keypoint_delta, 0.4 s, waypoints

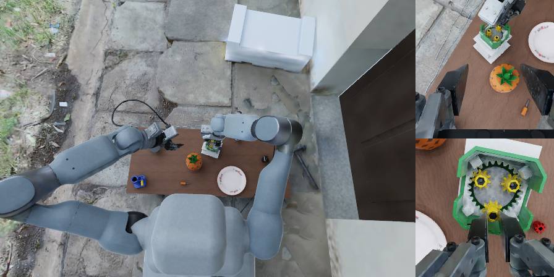R 49 1248 377, -2 100 0, 8 0 100, 12. L -134 1009 325, 51 82 26, 46 -1 -89, 55. Camera 1529, 0 95 31, 100 0 0

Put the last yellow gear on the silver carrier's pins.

R499505501501501512499500488 L500500500502500496498500504
